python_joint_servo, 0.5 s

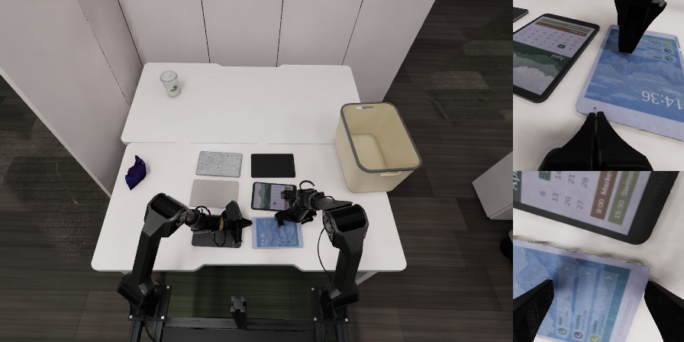R joints 16 112 -54 10 35 -2, 297 -192 18, -2 12 -99, 16 -98 -12, 91. L joints -31 130 -46 49 -49 -12, 293 -22 13, 24 -81 -54, -95 -30 2, 2. Camera -152 -34 1096, 54 -1 -84, 1 -100 2
right.servo_j([0.273, 1.960, -0.942, 0.167, 0.619, -0.040])
right.gripper.move(0.091)
left.servo_j([-0.546, 2.266, -0.809, 0.853, -0.856, -0.212])
left.gripper.move(0.002)

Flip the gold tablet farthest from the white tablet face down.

right.servo_j([0.391, 1.815, -0.763, 0.120, 0.324, 0.012])
right.gripper.move(0.090)
left.servo_j([-0.584, 2.286, -0.829, 0.870, -0.834, -0.212])
